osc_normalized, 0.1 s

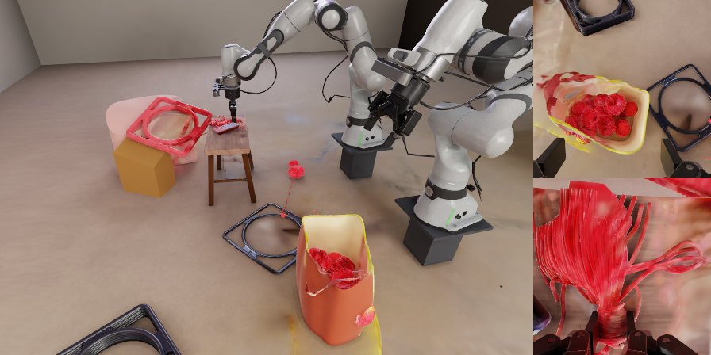R 605 -480 319, 1 0 -100, -11 -99 0, 28. L 346 374 581, 46 -2 -89, 4 -100 4, 88. Camera 792 1033 935, -19 -82 -54, -97 23 0

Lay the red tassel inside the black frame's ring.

[-0.031, 0.026, 0.105, 0.000, 0.000, 0.000, 1.00, 0.000, 0.000, 0.000, 0.000, 0.000, 0.000, -1.00]
